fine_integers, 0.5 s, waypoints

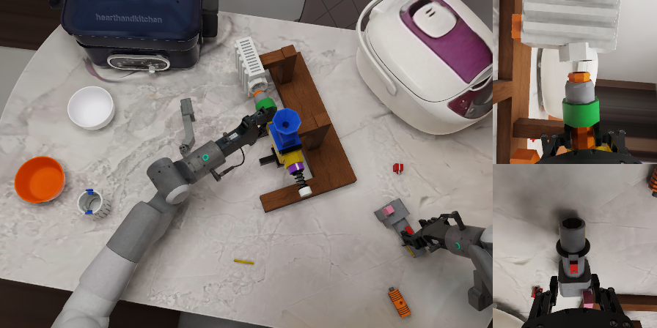R 365 -316 81, 24 19 -95, -63 77 -1, 43. L 546 39 150, 71 -70 -5, 13 6 99, 26. Camera 178 29 949, 30 5 -95, 16 -99 0
36519,-31636,8129,-9570,26743,1350,4309,54557,3880,15022,14761,7307,5071,2583

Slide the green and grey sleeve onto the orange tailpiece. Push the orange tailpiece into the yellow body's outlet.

36508,-31733,8107,-9539,26776,1336,4448,53965,3444,15301,14754,7319,5089,0
